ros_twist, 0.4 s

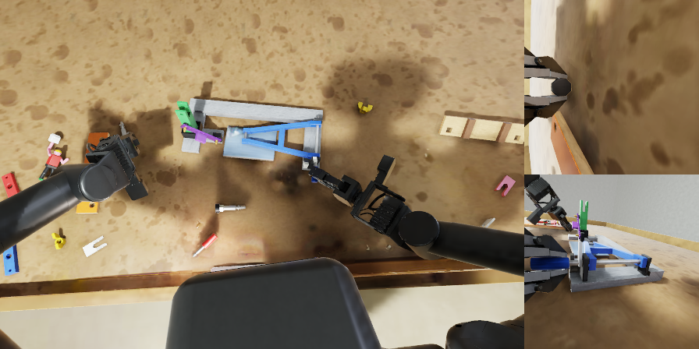R 388 -180 42, 67 66 -34, -9 -39 -92, 17. L 564 351 21, 65 20 -73, -28 96 1, 24. Camera 146 -2 848, 30 -4 -95, -11 -99 0

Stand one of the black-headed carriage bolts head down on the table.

right_twist: {linear: {x: 0.001, y: 0.000, z: 0.000}, angular: {x: -0.11, y: 0.02, z: 0.00}}
right_gripper: {position: 0.002}
left_twist: {linear: {x: 0.000, y: 0.000, z: 0.000}, angular: {x: 0.00, y: 0.00, z: 0.00}}
left_gripper: {position: 0.010}
